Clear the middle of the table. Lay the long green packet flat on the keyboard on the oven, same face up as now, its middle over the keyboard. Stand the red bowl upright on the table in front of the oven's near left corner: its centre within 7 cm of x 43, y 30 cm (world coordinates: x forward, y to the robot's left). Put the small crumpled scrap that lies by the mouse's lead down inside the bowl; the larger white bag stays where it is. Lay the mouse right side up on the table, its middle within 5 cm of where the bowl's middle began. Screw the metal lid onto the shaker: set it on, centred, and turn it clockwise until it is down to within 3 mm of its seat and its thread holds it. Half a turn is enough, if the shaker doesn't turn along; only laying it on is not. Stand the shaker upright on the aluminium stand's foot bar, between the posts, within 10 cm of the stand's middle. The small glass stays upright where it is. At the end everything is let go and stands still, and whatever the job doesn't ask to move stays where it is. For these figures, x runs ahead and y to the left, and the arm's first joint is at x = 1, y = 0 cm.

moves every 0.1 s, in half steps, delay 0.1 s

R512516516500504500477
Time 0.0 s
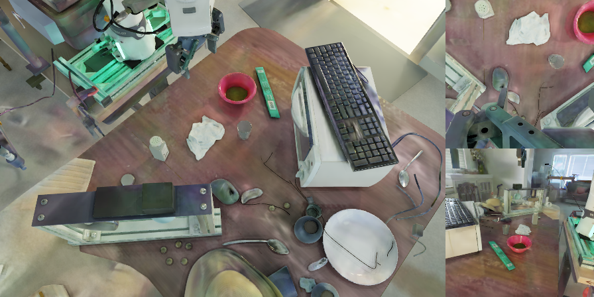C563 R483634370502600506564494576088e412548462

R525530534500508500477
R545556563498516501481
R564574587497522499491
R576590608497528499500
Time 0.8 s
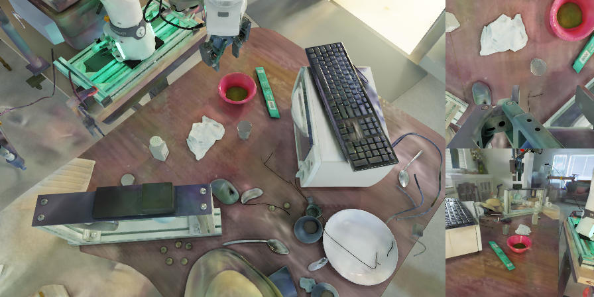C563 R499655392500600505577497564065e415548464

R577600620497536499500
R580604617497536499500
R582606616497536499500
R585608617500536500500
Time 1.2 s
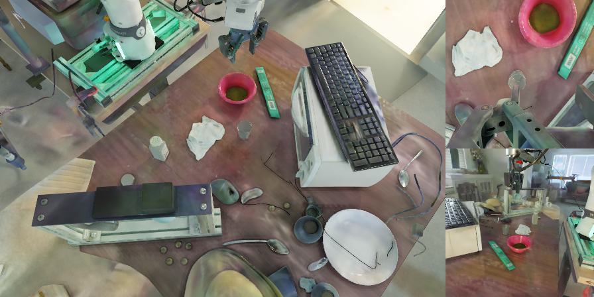C563 R513672413501600501587498549065e421549463

R585608617500536500500
R586608614500534500500
R586610610498534501500
R580612597499530503500
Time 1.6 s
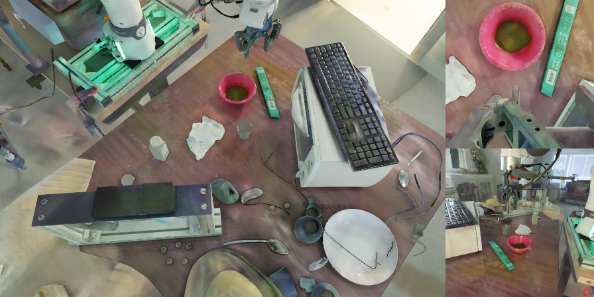C563 R523685429501600501593498535065e432551460

R578616585499528503500
R567612561501522502500
R554608543501518502500
R539592521501512502500
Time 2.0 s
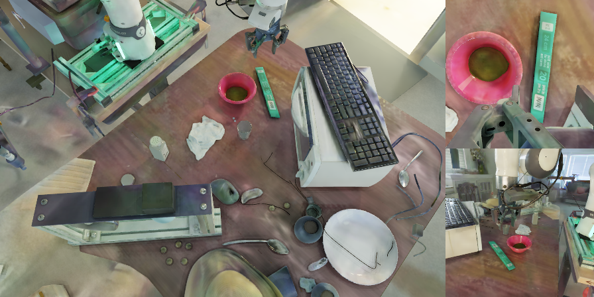C563 R532704444500600501597499523065e448557453

R529574506498508501500
R523546498
R518522496
R515506495
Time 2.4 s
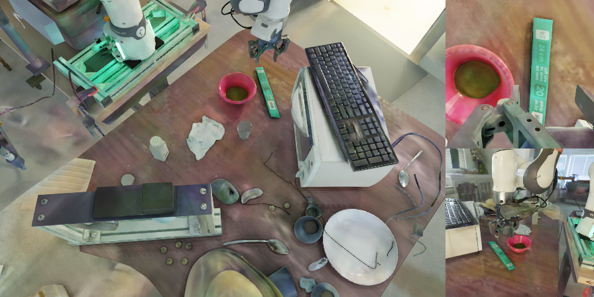C563 R534713446500600501598500521065e456562450

R513498494
R511498495
R509498496
R507500497
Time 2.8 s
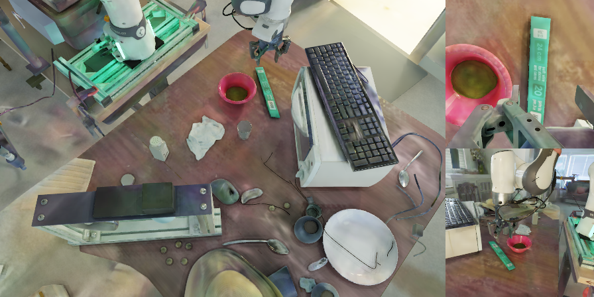C563 R535713445500600501598500520065e457562450

R505500497
R505500497
R504500498
R504500498
R504500498
R504500498
R504500498
hold
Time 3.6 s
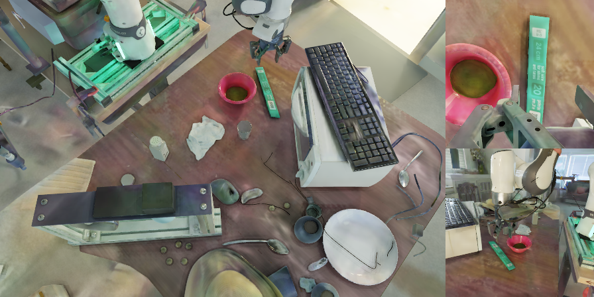C563 R535713445500600500598500520065e457562450

hold
hold
hold
hold
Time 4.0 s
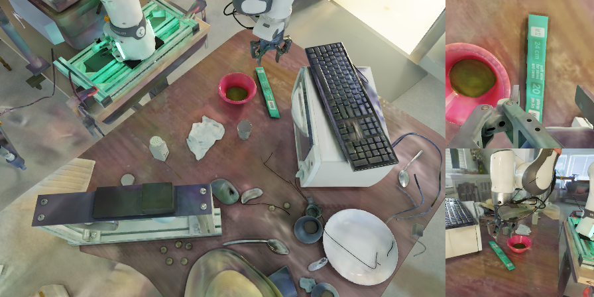C563 R536713445500600500598500520065e457563450

R499522507494500501485
R497542517485500501485
R498560528478500500489
R500572538475500499500
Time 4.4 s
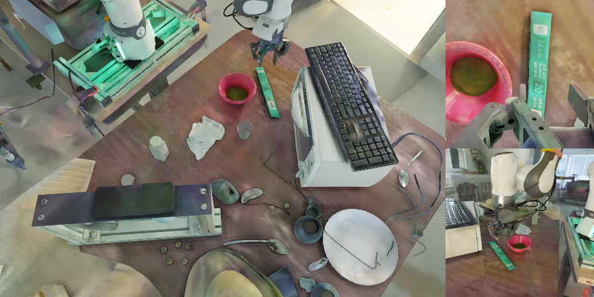C563 R535716445500600494598502520050e459564452

R501572535477500498500
R505568529480500496500
R507556514488500497500
R507546505492500497500
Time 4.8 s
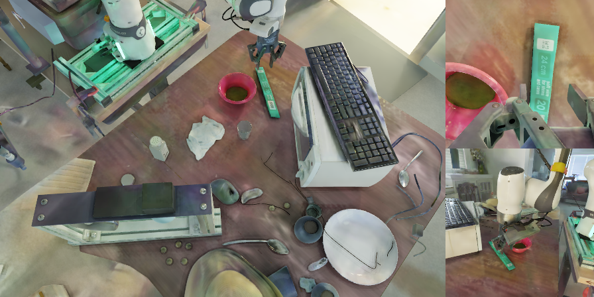C563 R534727451500598481598504520049e468569460

R507540497
R507536492
R505536493
R505536496
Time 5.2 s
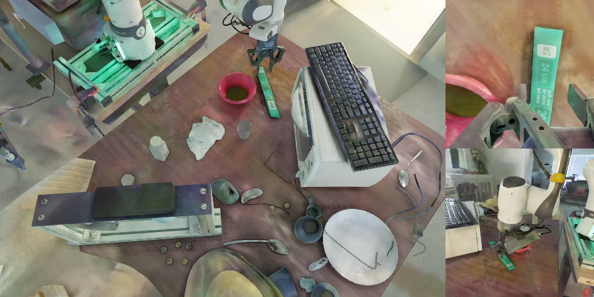C563 R534732450500598479598504520049e472573462

R504536498
R504538498
R504536498
R504534498
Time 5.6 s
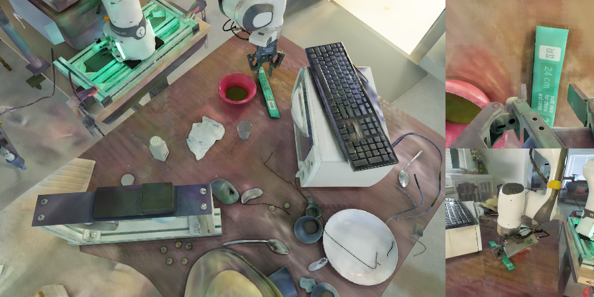C563 R535737449500598478598504520049e475577462

R503524501
R504516505
R503508505
R503502507
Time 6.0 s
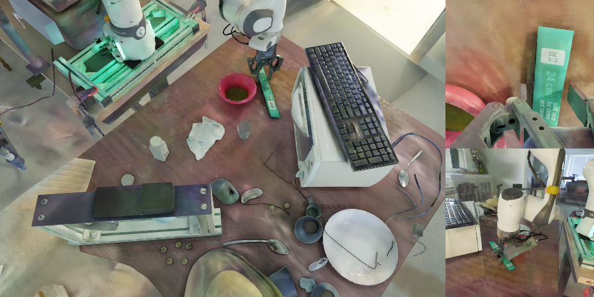C563 R535740448500598478598504520049e478579462

R503500505
R501500506
R500500504
R498502505
R498502505
R498502505
R499502507
R499502507
R498500505
R497500504
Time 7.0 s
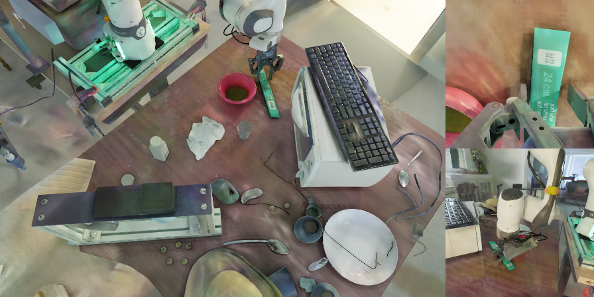C563 R535741449501598479598504520049e478580463

R496500502
R496500502
R496500502500500500460
R496498502500500500460
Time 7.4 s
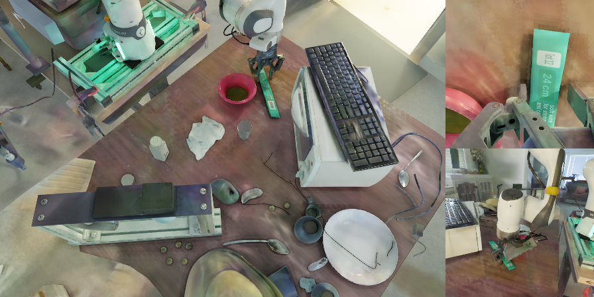C563 R536741449501598479598503520047e478580463

R496498502500500500460
R496498500500500500464
R496498500500500500467
R496498500500500500467
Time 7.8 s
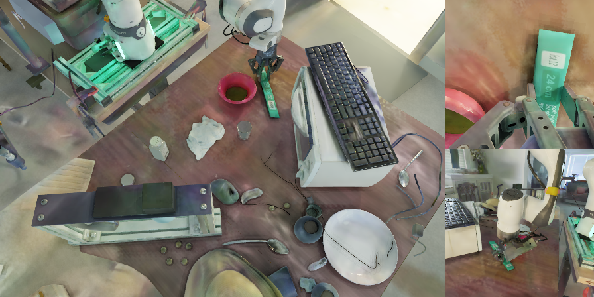C563 R536741449501598479598503520033e478580463

R496498500500500500467
hold
R496498500
R496498502
R496498502
R496480502
R496462502
R496436502
R494412501
R489406501
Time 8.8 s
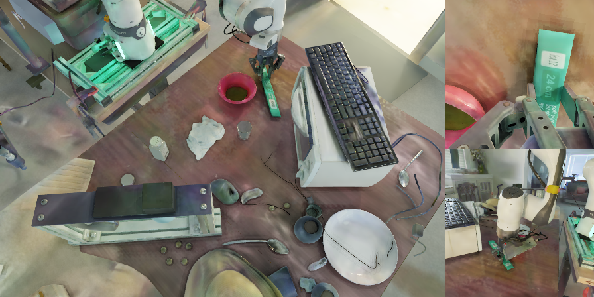C563 R537738449502598479598502520033e476578463

R483406501
R480424501503500505490
R478438500503500507490
R478460500503500507490
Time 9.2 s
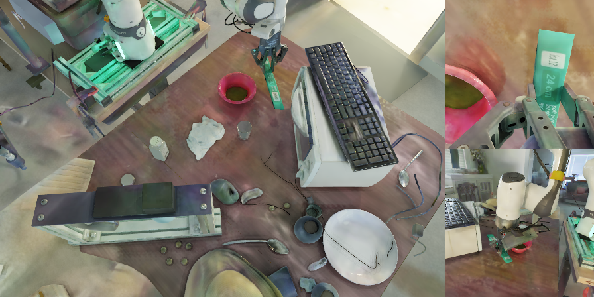C563 R538727449504597478598501519033e470571463

R479474499503498507490
R482482500503498505490
R483486501501498506490
R485486501501498506490
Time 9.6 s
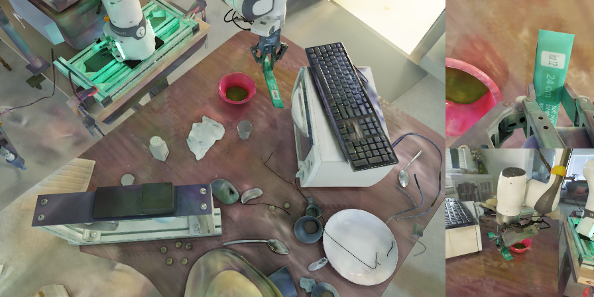C563 R537725449503598478598501519033e468569462

R487484502
R487484502
R487484502
R487484500
R488484499
R491486500
R493488499
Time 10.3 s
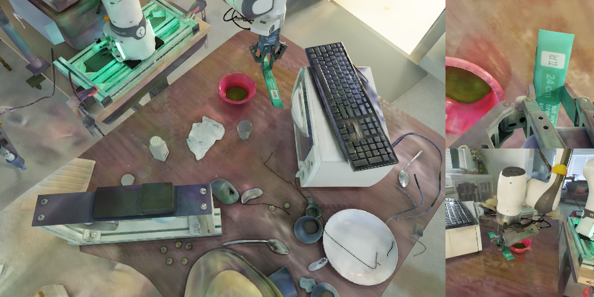C563 R536724449502598478598503520033e467568462

R493492499
R493496499
R496496500
R496496500
R496496500
R496496500
R496496500
R497496499
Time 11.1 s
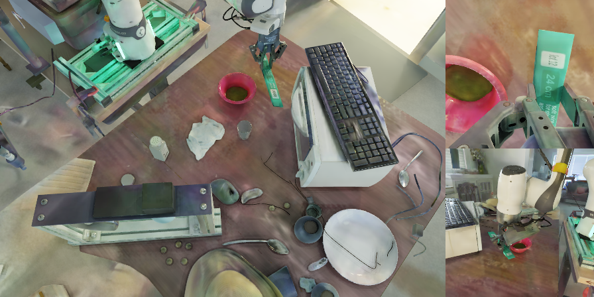C563 R535723449501598478598503520033e467568462

R497496499
R497496499
hold
hold
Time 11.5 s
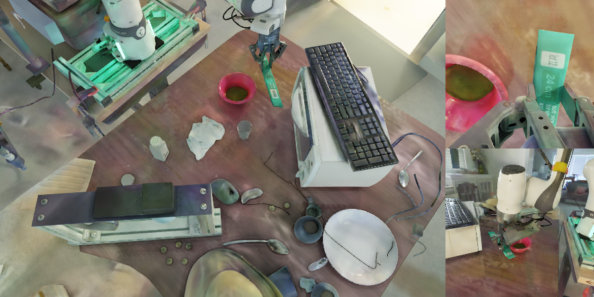C563 R535723449501598479598504520033e466567461

hold
R497474499
R496452500
R493410499
R488380499
R484348499
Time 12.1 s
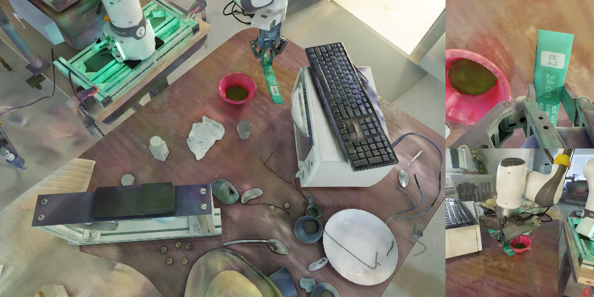C563 R535717449500598479598504520033e461564461

R479332501
R484324494
R491324486
R525348459
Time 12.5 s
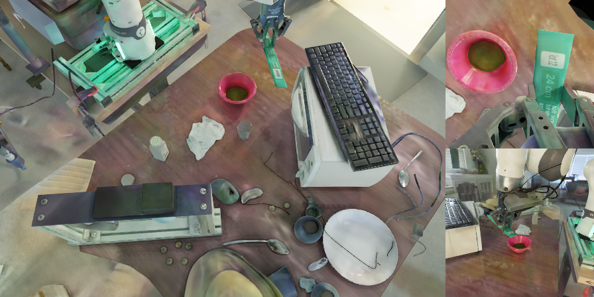C563 R534693448500598479598505520033e444554462

R558374437
R598422413
R628464397501502497490
R648500387
